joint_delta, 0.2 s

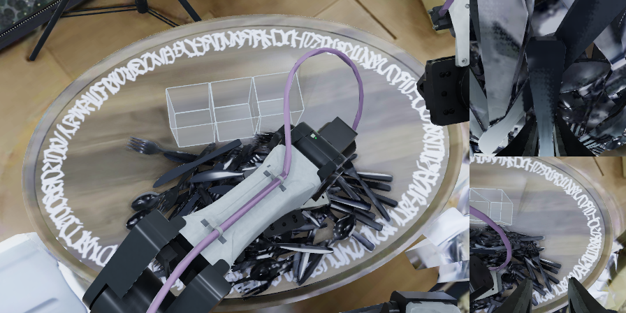R joints -13 74 90 -78 -6 -12, 276 -277 305, 49 0 -87, 0 -100 0, 25. L joints -57 123 93 -71 -9 25, 222 -58 51, 3 24 -97, -99 -12 -6, 10. Camera 68 12 805, 32 -7 -95, -21 -98 0

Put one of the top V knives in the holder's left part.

R500500500500500500499 L502473557424502498490
